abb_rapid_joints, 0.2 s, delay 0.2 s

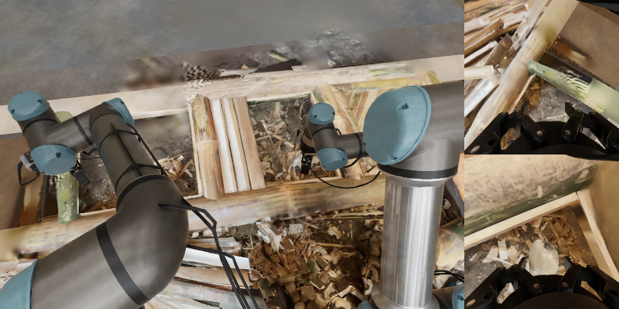R joints 77 -46 112 -155 -92 -67, 562 -217 21, -3 -3 -100, -81 59 0, 87. L joints 103 -44 67 -112 -85 82, 709 525 212, -3 8 -100, 94 34 -1, 87. Camera 169 238 1041, 45 -18 -87, -37 -93 0
T_ROB_R: MoveAbsJ [76.9,-46.4,112.3,-155.1,-92.0,-66.9], vmax, fine, tool0;
T_ROB_R: g_MoveTo 87.1;
T_ROB_L: MoveAbsJ [102.7,-43.9,67.4,-112.3,-85.2,82.4], vmax, fine, tool0;
T_ROB_L: g_MoveTo 87.0;

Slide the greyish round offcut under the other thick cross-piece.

T_ROB_R: MoveAbsJ [91.0,-37.6,89.8,-125.0,-111.7,-50.0], vmax, fine, tool0;
T_ROB_R: g_MoveTo 82.7;
T_ROB_L: g_MoveTo 87.1;
